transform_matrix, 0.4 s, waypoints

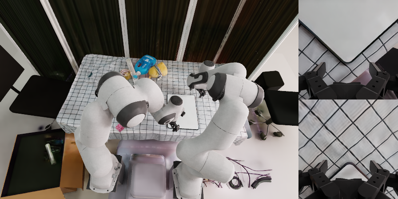R 596 -329 31, 0 1 -100, -67 -74 -1, 84. L 293 -125 32, 0 1 -100, -68 -74 0, 85. Camera -200 -8 1108, 54 3 -84, 9 -100 2
right matrix: 0.739 -0.673 0.003 0.596 -0.673 -0.739 0.008 -0.329 -0.003 -0.008 -1.000 0.031; gripper: 0.084
left matrix: 0.738 -0.675 -0.005 0.293 -0.675 -0.738 0.005 -0.125 -0.007 -0.001 -1.000 0.032; gripper: 0.085

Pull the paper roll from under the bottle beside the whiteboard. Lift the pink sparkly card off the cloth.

right matrix: 0.793 -0.609 0.001 0.598 -0.609 -0.793 0.000 -0.294 0.001 -0.001 -1.000 0.111; gripper: 0.085
left matrix: 0.751 -0.660 -0.005 0.321 -0.660 -0.751 0.007 -0.064 -0.008 -0.002 -1.000 0.091
